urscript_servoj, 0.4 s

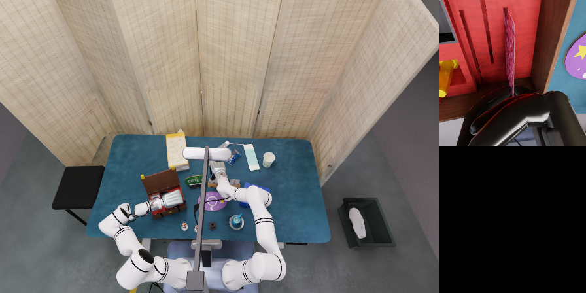R joints 91 -91 14 -65 26 39 -56, 538 -6 115, -13 59 -80, 99 11 -9, 24, tips -22 103 112, -42 122 137, -43 79 93, -54 79 74, -68 84 61. L joints -48 -92 14 -43 114 76 -7, 384 176 59, -22 -30 -93, 33 -92 22, 1, tips 25 101 108, 51 106 129, 49 78 87, 63 78 74, 72 83 55. Camera -123 -33 1402, 56 -2 -83, 0 -100 2
servoj([1.5846, -1.5904, 0.2389, -1.1309, 0.4466, 0.6755, -0.9840]) # right
rq_move(195) # right
set_thumb([-0.022, 0.103, 0.112]) # right
set_index([-0.042, 0.122, 0.137]) # right
set_middle([-0.043, 0.079, 0.093]) # right
set_ring([-0.054, 0.079, 0.074]) # right
set_little([-0.068, 0.084, 0.061]) # right
servoj([-0.8351, -1.6031, 0.2471, -0.7451, 1.9941, 1.3247, -0.1210]) # left
rq_move(251) # left
set_thumb([0.025, 0.101, 0.108]) # left
set_index([0.051, 0.106, 0.129]) # left
set_middle([0.049, 0.078, 0.087]) # left
set_ring([0.063, 0.078, 0.074]) # left
set_little([0.072, 0.083, 0.055]) # left

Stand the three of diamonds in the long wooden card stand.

servoj([1.5664, -1.5847, 0.2540, -1.1764, 0.3835, 0.7124, -0.9356]) # right
rq_move(178) # right
set_thumb([-0.022, 0.103, 0.111]) # right
servoj([-0.8401, -1.5861, 0.2455, -0.7721, 1.9923, 1.3194, -0.1133]) # left
rq_move(255) # left
set_index([0.052, 0.106, 0.129]) # left
